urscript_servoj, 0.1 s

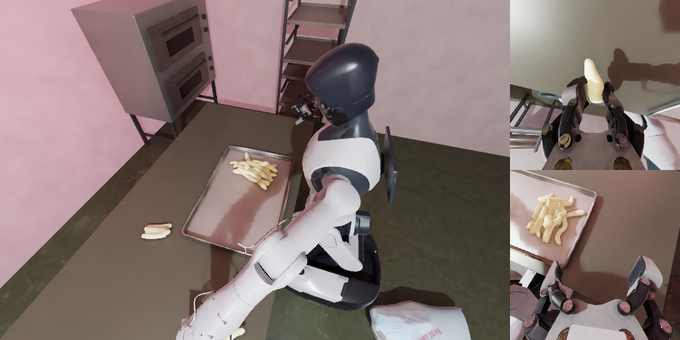R joints -124 -61 167 -131 2 -38 80, 256 -444 236, 76 30 -58, 39 -92 2, 120. L joints 148 29 -81 -48 -63 -21 -60, 271 698 61, -8 -5 -100, 48 -88 0, 26. Camera 137 692 1016, 20 -63 -75, -95 -31 0
servoj([-2.1716, -1.0590, 2.9223, -2.2841, 0.0415, -0.6572, 1.3885]) # right
rq_move(0) # right
servoj([2.5841, 0.5135, -1.4198, -0.8342, -1.1055, -0.3648, -1.0428]) # left
rq_move(199) # left

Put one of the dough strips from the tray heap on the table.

servoj([2.7283, 0.5057, -1.5240, -0.7839, -1.1116, -0.3695, -1.0187]) # left
rq_move(203) # left
